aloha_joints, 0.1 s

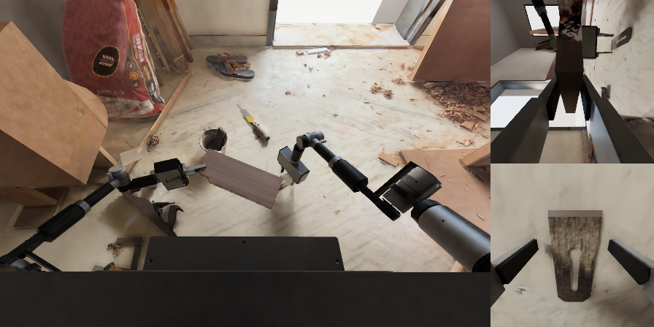R joints 144 -90 -143 -23 43 69 77, 620 -213 23, 1 0 -100, -84 -54 0, 76. L joints -97 -71 120 -67 -128 57 -150, 556 162 226, 28 -96 -1, 1 1 -100, 18. Torso joints 38. Base. Camera 147 1 954, 51 -1 -86, 0 -100 1
[-1.691, -1.244, 2.096, -1.174, -2.238, 0.997, -2.619, 0.22, 2.513, -1.573, -2.490, -0.399, 0.754, 1.207, 1.336, 0.93, 0.038, 0.000, 0.000, 0.000]

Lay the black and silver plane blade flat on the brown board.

[-1.691, -1.244, 2.096, -1.174, -2.238, 0.997, -2.619, 0.00, 2.513, -1.581, -2.490, -0.377, 0.756, 1.195, 1.328, 0.92, 0.038, 0.000, 0.000, 0.000]
